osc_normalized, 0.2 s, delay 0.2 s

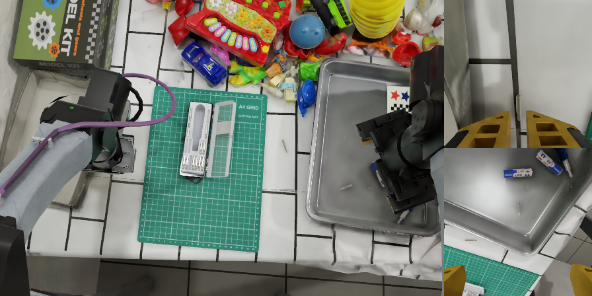R 286 -237 179, -1 0 -100, -90 -44 1, 78. L 282 204 25, 1 8 -100, 2 -100 -8, 8. Camera 143 -13 849, 21 2 -98, 10 -99 0

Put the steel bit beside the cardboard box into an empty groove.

[0.000, 0.000, 0.000, 0.000, 0.000, 0.000, -0.68, -0.003, 0.000, 0.000, 0.000, 0.000, 0.000, 0.84]
